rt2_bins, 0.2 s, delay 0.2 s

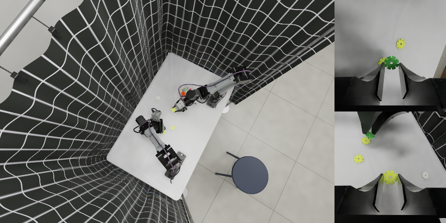R 212 -21 116, 42 82 -40, 91 -36 21, 30. L 221 131 72, -26 -60 -76, -84 -24 48, 30. Camera 118 252 1385, 10 -18 -98, -85 -52 1

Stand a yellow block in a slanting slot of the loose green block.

0 127 129 128 128 128 129 255 126 116 135 135 166 151 255
